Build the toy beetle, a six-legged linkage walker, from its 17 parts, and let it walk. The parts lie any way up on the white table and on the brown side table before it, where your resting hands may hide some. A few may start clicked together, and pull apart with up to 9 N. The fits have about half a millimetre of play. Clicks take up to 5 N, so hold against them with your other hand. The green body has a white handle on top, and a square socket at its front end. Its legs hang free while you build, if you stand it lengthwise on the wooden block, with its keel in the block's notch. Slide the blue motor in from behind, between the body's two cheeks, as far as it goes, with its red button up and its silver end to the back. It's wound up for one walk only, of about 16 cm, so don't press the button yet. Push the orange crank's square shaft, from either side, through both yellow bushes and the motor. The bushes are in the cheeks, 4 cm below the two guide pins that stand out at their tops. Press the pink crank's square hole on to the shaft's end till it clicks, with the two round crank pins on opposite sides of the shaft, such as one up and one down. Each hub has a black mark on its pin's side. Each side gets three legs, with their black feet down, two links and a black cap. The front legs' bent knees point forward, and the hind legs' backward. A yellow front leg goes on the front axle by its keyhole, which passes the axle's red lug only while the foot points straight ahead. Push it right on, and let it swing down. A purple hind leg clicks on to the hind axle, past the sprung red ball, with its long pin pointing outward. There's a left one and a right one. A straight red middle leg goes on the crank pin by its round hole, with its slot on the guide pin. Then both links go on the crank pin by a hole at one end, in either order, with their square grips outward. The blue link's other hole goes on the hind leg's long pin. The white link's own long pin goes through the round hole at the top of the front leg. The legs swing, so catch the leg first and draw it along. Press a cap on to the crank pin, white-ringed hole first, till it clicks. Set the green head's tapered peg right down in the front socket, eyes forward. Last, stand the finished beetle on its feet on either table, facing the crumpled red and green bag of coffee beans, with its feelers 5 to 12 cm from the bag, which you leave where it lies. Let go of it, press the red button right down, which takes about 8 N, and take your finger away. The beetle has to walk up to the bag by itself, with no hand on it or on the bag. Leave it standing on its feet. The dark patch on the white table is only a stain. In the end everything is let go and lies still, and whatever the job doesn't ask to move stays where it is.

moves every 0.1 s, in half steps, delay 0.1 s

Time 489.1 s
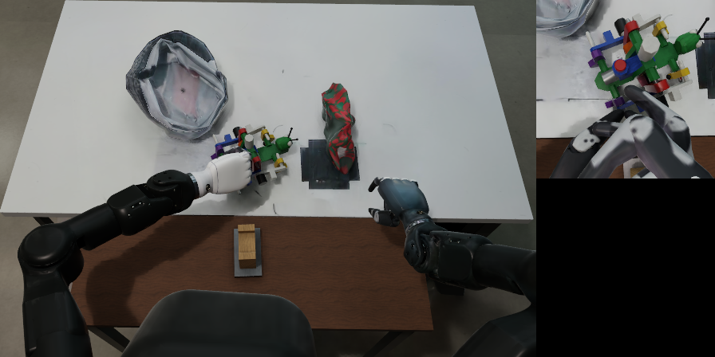C561 R555729363427563525503466594035e597655295 L482738393502589546600500497000e409698321

L499486546503500500500e536470516
L500484552
L497484552
L500490534
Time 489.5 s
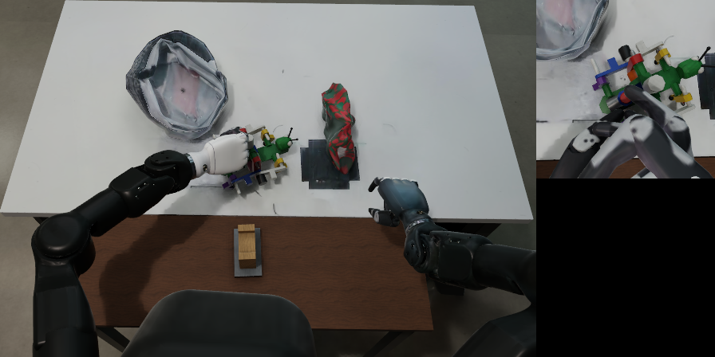C561 R555729363427563525503466594035e597655295 L481735403502588548600500496000e415695324

L504506515
L505520503
L506526499
L503524500e509500501
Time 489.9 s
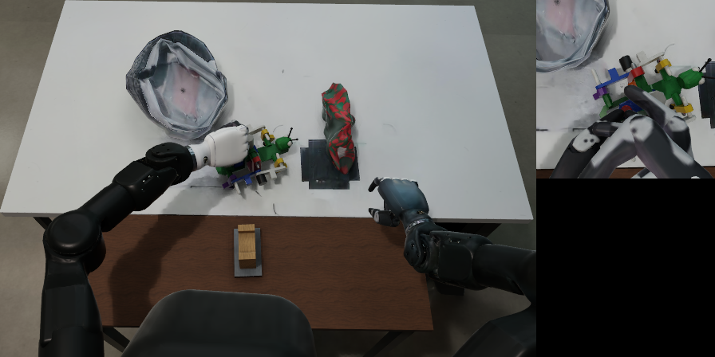C561 R555729363427563525503466594035e597655295 L481736406502588548600500496000e419694325

L501522498e506498502
L498518499
L504512501
L504514501
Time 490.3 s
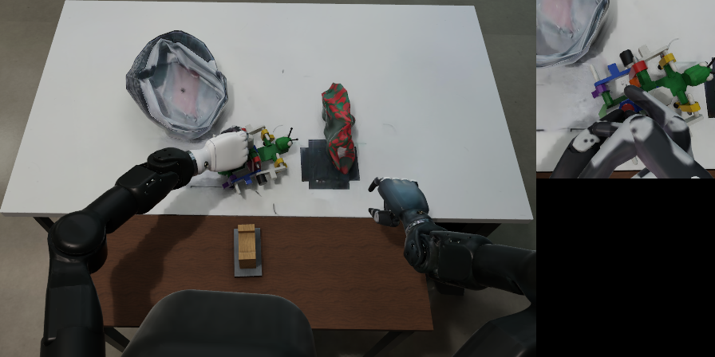C561 R555729363427563525503466594035e597655295 L481740406501588548600500496000e420695325

L503512500
L501510498
L501506498
hold
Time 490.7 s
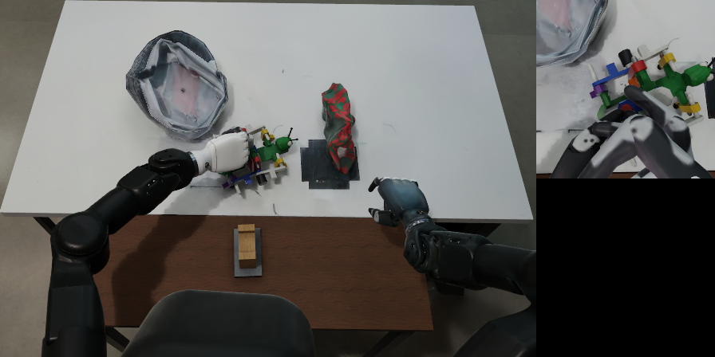C561 R555729363427563525503466594035e597655295 L481741406502588548600500496000e421696325

hold
L503516500
L503528500
L501534498
L500530497
